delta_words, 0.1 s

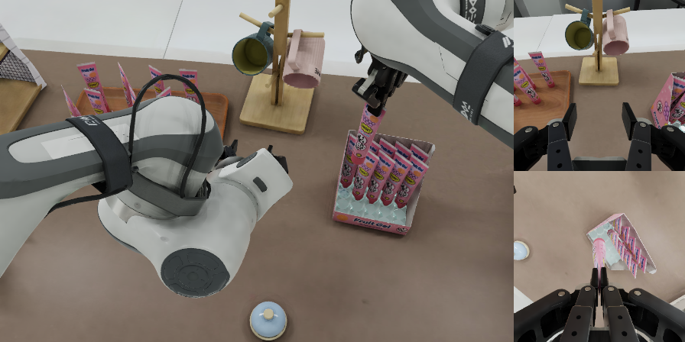R 182 532 491, -1 100 3, 73 -1 68, 5. L -12 624 480, 16 50 85, 98 2 -20, 57. Camera 851, -1 82 57, 100 1 0

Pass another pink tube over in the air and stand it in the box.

R right 10 down 33 near 4 tipaway 1 cw 2 close 5 L left 23 down 24 away 26 tipnear 1 ccw 4 tipright 1 open 1
